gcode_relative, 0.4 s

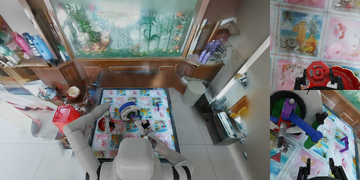R 446 -81 117, 88 4 -48, 33 -78 53, 44. L 394 253 75, -26 -4 -97, -18 98 1, 52. Camera -72 14 1237, 64 0 -77, 2 -100 1

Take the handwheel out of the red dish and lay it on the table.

T1 G91 G1 X84.9 Y-65.0 Z-14.1 A11.9 B8.7 C-7.6 S44.7
T2 G91 G1 X-56.1 Y-91.0 Z-13.5 A0.0 B-0.1 C-22.0 S10.8
